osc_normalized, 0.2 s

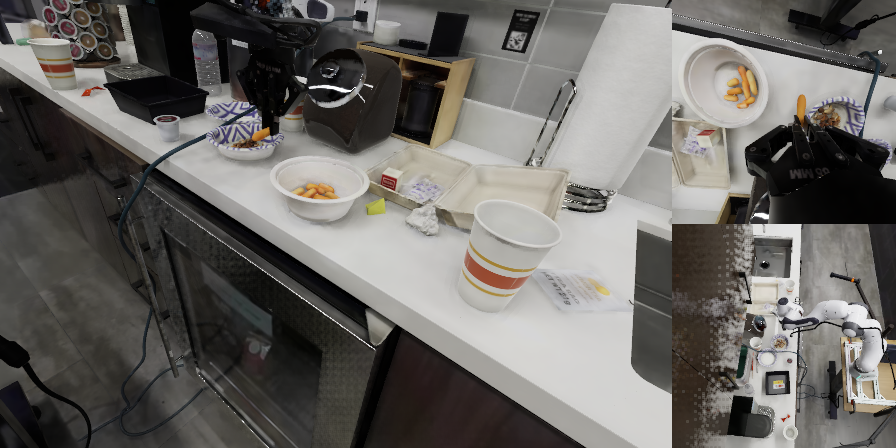R 595 -240 89, -1 3 -100, -19 98 3, 12. Camera 207 -687 304, 66 48 -58, 64 -76 10

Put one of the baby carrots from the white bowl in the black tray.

[0.008, 0.168, 0.000, -0.004, 0.008, -0.058, 1.00]
